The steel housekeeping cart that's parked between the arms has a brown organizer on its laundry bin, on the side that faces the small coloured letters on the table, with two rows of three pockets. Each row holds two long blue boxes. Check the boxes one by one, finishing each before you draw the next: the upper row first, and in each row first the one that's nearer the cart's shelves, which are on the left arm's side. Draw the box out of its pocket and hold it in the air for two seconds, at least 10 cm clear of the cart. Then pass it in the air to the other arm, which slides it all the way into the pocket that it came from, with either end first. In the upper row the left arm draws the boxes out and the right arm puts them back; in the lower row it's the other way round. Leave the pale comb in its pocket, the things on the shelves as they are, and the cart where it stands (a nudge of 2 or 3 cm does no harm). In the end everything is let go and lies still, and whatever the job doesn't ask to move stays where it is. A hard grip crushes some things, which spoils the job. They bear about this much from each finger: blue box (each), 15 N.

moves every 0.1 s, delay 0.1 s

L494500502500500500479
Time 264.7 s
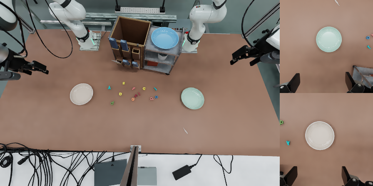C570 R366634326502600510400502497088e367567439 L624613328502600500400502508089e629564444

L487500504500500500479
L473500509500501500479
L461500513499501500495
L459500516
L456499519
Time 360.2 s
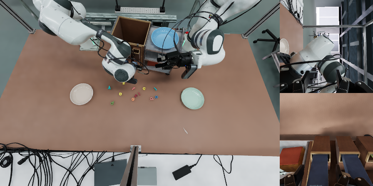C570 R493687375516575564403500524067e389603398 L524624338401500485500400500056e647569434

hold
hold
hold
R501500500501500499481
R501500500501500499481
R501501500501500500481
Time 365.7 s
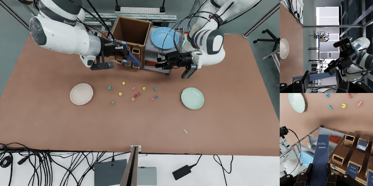C570 R483620351560570538420556524033e371576421 L524624338401500485500400500056e647569434

R465496489487506479500
R464503488486507480500
R466508488486508480500
R468513490486508481500 L494500499500502500512
R469516493487507481500 L488501498500504500512
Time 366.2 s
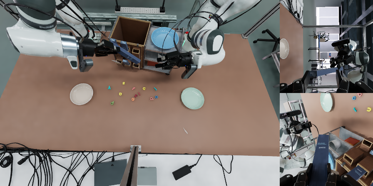C570 R474613348583547531446582519033e368569435 L524624338401500485500400500056e647569434

R469518494487507481500 L474501495500510499512
R470518493488507480500 L462502493500515499500
R476515494490506486500 L465502495500514497500
R479515495491506487500 L461502497501516497500
R481513495491506487500 L462503499502516498500
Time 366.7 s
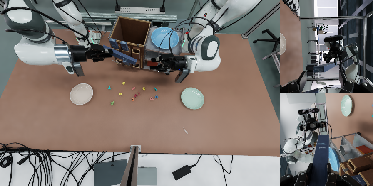C570 R466617347594525524471595512033e371567442 L514624337400499497501400502068e640571426

R482512495491506486500 L464505499503517500500
R485511496493505491500 L476508496504512502500
R486511495494505492500 L480511495505511503500
R488509495495504492500 L484513495506510503500
R489508494495504491500 L483512497506510502500
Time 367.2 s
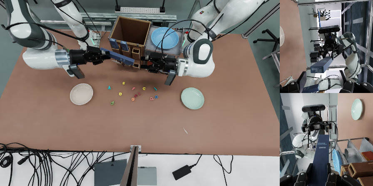C570 R462620347597513520486599507033e370567441 L502623338401502513498400505068e636576415

R489508494495504491500 L484511498506509502500
R489508493496504492500 L486511498505508501500
R489507493496504493500 L488512498505507501500
R490505493497504495500 L493512497505505500500
R491505493497504495500 L494513497505505500500
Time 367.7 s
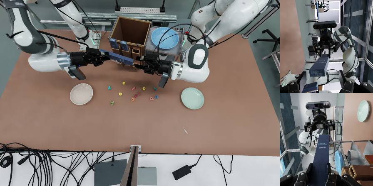C570 R461622347598505519494600504033e368567439 L496622338402501522500400504068e635582408

R491505494497504495500 L494514498504505500500
R491506494497504495500 L493514499504505500500
R491506494497503496500 L493514499505505500500
R491506494497503497500 L495515498505504500500
R492505493498503497500 L498515497505503500500
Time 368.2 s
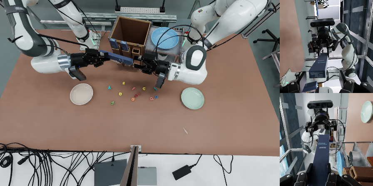C570 R460623347598501519498600502033e366568438 L494622339403501526500400504068e634584406

R492504494498503498500 L500515496505502500500
R493504494498504499500 L501515497505502499500
R493504494498504499500 L501515497505502499500
R494504495498503500500 L500513497504502500500
R497503498 L500510497503501501500
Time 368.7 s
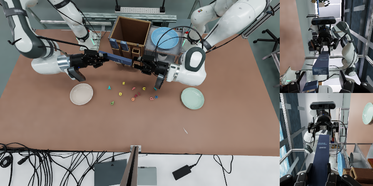C570 R459623346599499517501600501033e365568437 L494624339404501527499400502068e634585404

R499502499 L499506498
L499502499
R502501501
R502501501 L499497501
R502501501 L500497502
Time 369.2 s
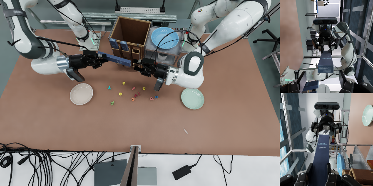C570 R458623345599499516501600501033e365568437 L493626337404499528501400499068e635589401

R502501501 L500499502
hold
L502501501
L502501501
L502501501
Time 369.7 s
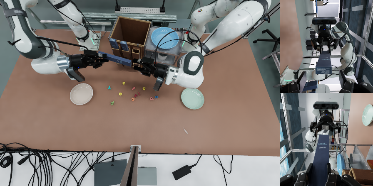C570 R458623346599499516501600500033e365568437 L493625338404498529502400500068e634588401

L502501501
L502502501
L502502500
L502503500
L502503501
